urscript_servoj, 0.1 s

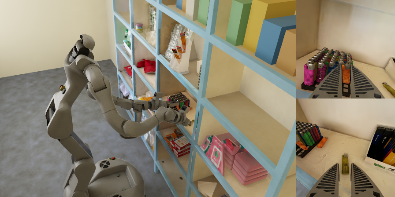R joints -38 -45 -24 -100 43 -42 6, 654 -188 30, 67 36 -65, 47 -88 -1, 36. L joints 52 -2 36 -82 -17 -7 39, 644 14 69, 97 7 -23, 13 -96 25, 23. Base. Camera -183 -1477 1269, 30 77 -56, 93 -37 0
servoj([-0.6676, -0.7903, -0.4120, -1.7452, 0.7446, -0.7272, 0.1001]) # right
rq_move(178) # right
servoj([0.9024, -0.0361, 0.6282, -1.4309, -0.2989, -0.1281, 0.6861]) # left
rq_move(206) # left
set_base([0.000, 0.000, 0.0000])

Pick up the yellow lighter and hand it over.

servoj([-0.6676, -0.7883, -0.4162, -1.7366, 0.7397, -0.7185, 0.1031]) # right
rq_move(174) # right
servoj([0.8935, -0.0381, 0.6281, -1.4113, -0.2986, -0.1348, 0.6813]) # left
rq_move(229) # left
set_base([0.000, 0.000, -0.0002])
